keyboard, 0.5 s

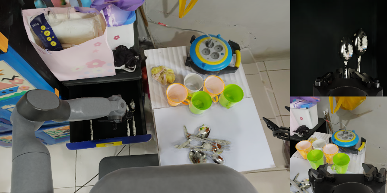R 435 730 222, -32 59 74, 91 -2 41, 89. L -100 1199 332, 9 99 13, 99 -10 10, 16. Camera 976, 0 93 36, 100 0 0

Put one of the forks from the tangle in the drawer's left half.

L> a4 r48 s5 i1 e11 j1
